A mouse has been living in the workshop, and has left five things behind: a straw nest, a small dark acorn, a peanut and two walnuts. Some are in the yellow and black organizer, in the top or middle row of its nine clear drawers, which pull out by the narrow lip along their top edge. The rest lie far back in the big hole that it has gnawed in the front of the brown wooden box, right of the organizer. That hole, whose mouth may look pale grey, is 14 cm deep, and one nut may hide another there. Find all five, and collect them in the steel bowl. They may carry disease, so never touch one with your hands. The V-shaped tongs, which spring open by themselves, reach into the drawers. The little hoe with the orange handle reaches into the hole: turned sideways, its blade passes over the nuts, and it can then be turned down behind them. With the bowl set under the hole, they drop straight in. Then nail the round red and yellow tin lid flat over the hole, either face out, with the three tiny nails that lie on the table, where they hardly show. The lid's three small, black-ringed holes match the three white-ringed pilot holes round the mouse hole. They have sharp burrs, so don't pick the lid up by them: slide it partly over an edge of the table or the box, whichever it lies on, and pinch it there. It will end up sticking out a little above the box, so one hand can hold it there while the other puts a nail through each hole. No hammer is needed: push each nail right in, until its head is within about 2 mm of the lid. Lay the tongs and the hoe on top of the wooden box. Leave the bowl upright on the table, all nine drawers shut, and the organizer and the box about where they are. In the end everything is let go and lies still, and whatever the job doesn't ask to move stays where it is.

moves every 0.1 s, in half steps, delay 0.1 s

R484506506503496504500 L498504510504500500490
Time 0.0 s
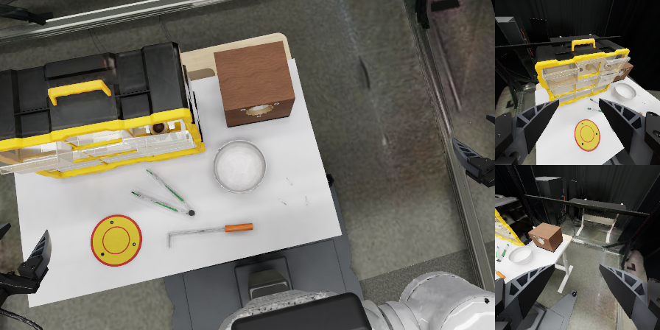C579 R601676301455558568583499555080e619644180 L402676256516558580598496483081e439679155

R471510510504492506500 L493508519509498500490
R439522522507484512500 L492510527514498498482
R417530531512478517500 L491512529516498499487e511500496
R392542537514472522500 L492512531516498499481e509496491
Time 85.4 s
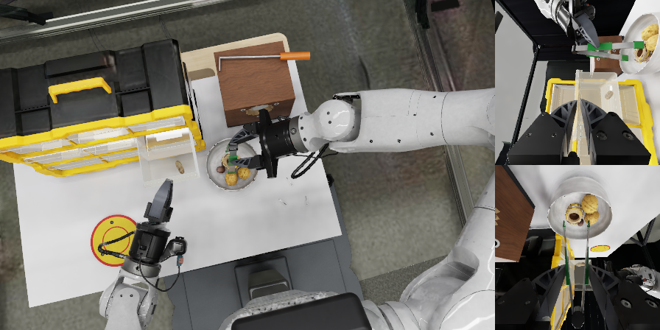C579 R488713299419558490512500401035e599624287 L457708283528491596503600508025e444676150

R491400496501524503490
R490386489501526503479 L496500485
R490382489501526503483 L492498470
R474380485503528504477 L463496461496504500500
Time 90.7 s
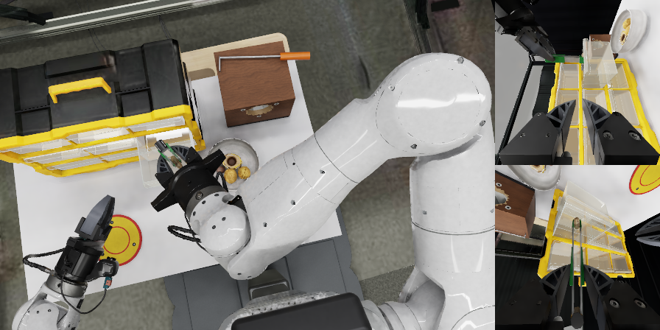C579 R460678292448558563423501436021e550603289 L428702273539500592500600500022e426660149

R497466501e509470486
R500484500e502476490
R497492501
hold
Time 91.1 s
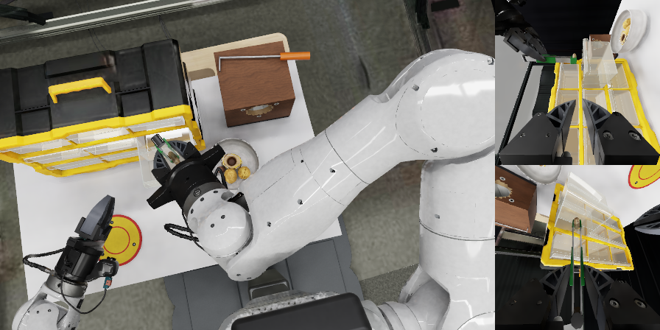C579 R460674292448557563423500436021e553599288 L428702273539500592500600500022e426660149

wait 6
R514498504500494500490
R527496508500486500490
R559494519498474499490 L513502500
R581492525496464498490 L527506499503498499500
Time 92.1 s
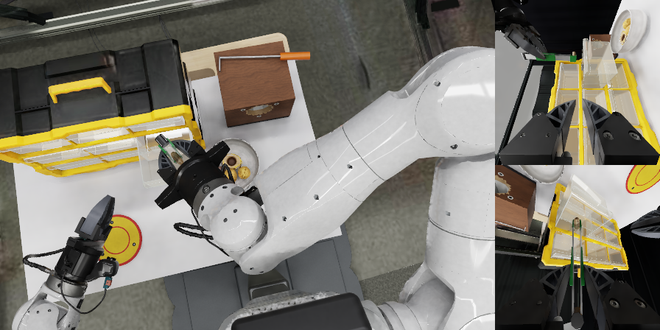C579 R464673293440558555433500426021e566599286 L428702273539500592500600500022e428661149

R600502532496460498490 L560516500505492498489
R604514534496454498490 L581520501508488497489
R596550532498454499490 L595520501510490494490
R580576531499456502490 L592518502510488494495
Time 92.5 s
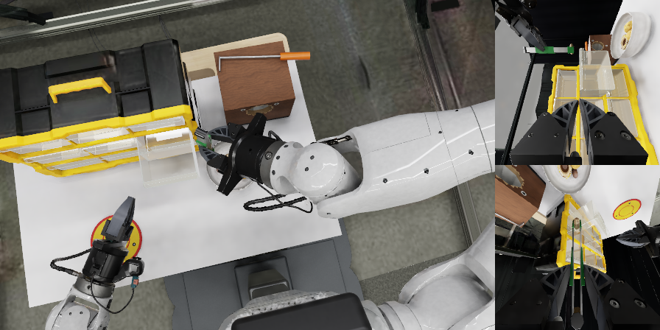C579 R481676297424558529465501406021e597602281 L442706273532495594501600505007e435665147

R565602522497458501490 L579512515506492496493
R552612520497462501490 L564504528504496495500
R542606513498466499490 L539496547
R534594512499468497490 L526496557
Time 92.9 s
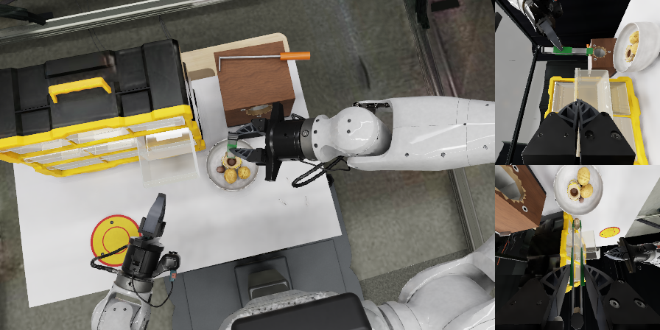C579 R490694299418557506493500400021e606611279 L454709277528492596502600507000e442671147

R521576508501480498490 L504492571
R514566509501492498490 L490494577
R506558501 L484492581
R504556500 L485492579
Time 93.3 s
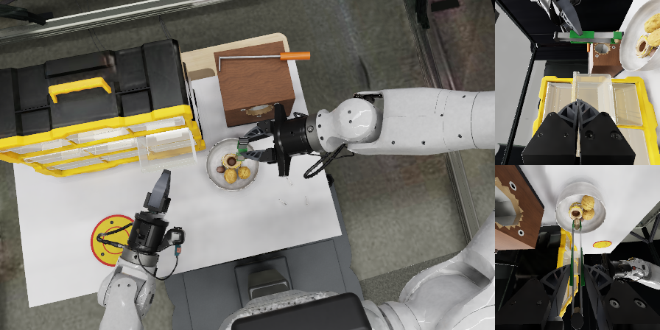C579 R494708300418557495506501400021e601617285 L455709290528492596503600507000e442680155

R501546498 L489492566
R501536498 L492492554
R500518500 L495494539
R500506500 L495494529
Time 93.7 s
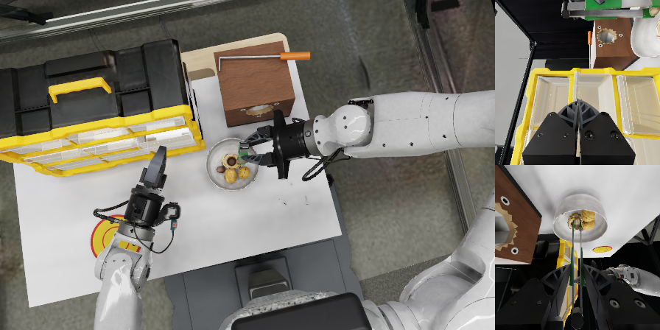C579 R495716300418557495506500400021e598621287 L452709302528492596503600508000e440686164

R499500502500500500514 L498498523
R500500500500500500506 L499498521
Re505508498 L500498513
R500500500500500500495 L502498505
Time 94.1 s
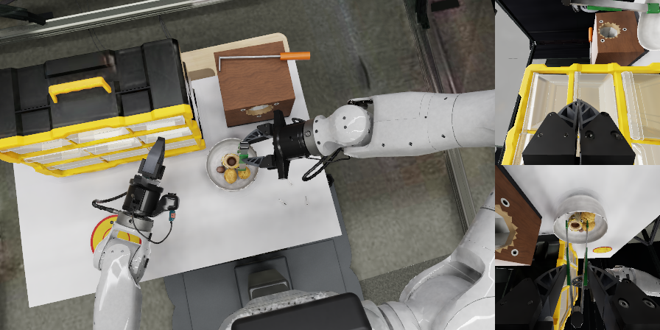C579 R495717300419558495507500400031e598621287 L451708307528491595503600508000e440688167

L500498487
L498498471e490480475
R502488501500500500506 L485502448499496493500e495472460
R502476501 L474508437501494485500
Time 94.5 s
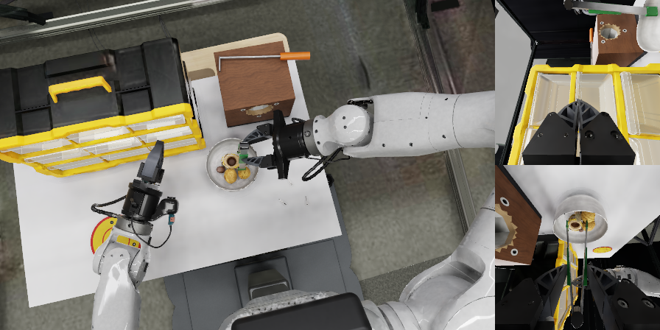C579 R495716300419558495507500400031e599621287 L450707301527490596505599509000e440686164

R501458503 L441518432502488463500
R504448502 L414524435502480444500
R504456502 L398528434503476437500
R503470499 L399528432504476436500
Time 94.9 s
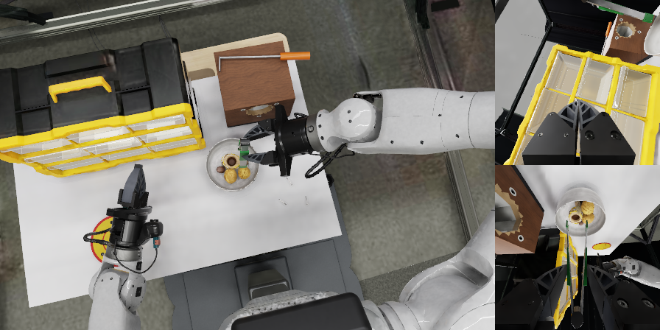C579 R495707301418558495507501400031e602617284 L434710288510479597539591515000e443682157

R501486498 L400532435504476436500
R500494500 L404532437504476436500
L419540446501476436514
L437548455500476436505
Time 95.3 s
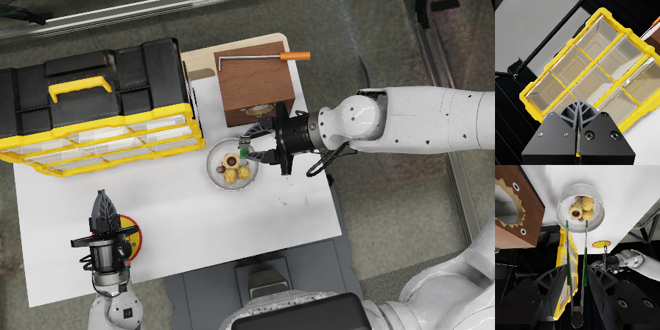C579 R495706300418558495507500400031e603616283 L414716275481478596573562529004e445679153

L465552470476480444505
L484552482451490455500
L502542487445496456509
L505544489445494456506
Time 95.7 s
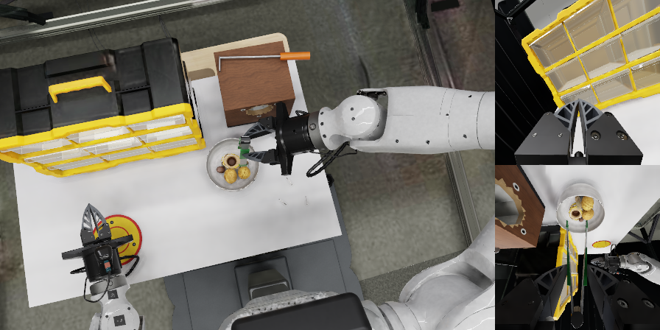C579 R495706300418558495507500400031e603616283 L407727271467510594587541527008e443672148

L512546497445494456510e480474491
L514548504447494457507e480502510
L511544510451492459510
L510542516454492461507
